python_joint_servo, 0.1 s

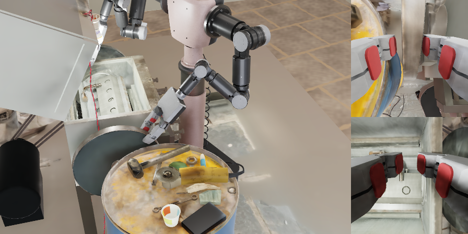R joints -60 109 -125 126 -31 -145 -144, 427 -403 121, 37 -14 -92, -43 -90 -3, 33. L joints -95 -80 141 -132 7 92 -30, 500 242 44, 58 -27 -77, -41 -91 1, 57. Torso joints 135. Base. Head -10 60. Camera 1365 1571 1378, -49 -62 -61, -78 62 0
right.servo_j([-1.049, 1.911, -2.182, 2.192, -0.540, -2.530, -2.517])
right.gripper.move(0.033)
left.servo_j([-1.660, -1.389, 2.456, -2.298, 0.128, 1.599, -0.516])
left.gripper.move(0.057)
torso.move(0.135)
base.move(0.000, 0.000, 0.000)
head.move(-0.173, 1.048)

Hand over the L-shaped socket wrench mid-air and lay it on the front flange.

right.servo_j([-1.022, 1.911, -2.157, 2.189, -0.521, -2.548, -2.529])
right.gripper.move(0.032)
left.servo_j([-1.677, -1.389, 2.466, -2.330, 0.124, 1.642, -0.524])
head.move(-0.172, 1.047)
